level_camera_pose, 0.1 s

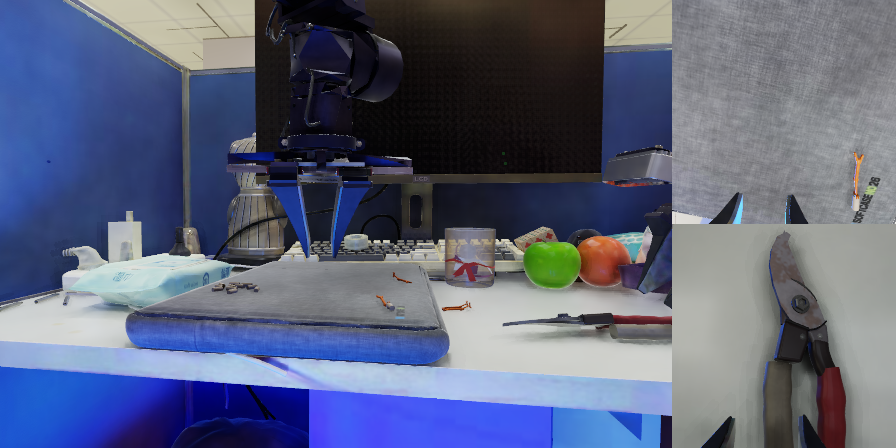R 298 71 385, -61 79 4, 8 0 100, 27. L -15 33 403, -1 100 9, 100 0 8, 23. Camera 121, 0 3 100, 100 0 0
R575518346439579504508500600027 L496508351499600509600500508023

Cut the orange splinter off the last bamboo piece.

R575518346441581504508501600026 L506506345498599515599501510023
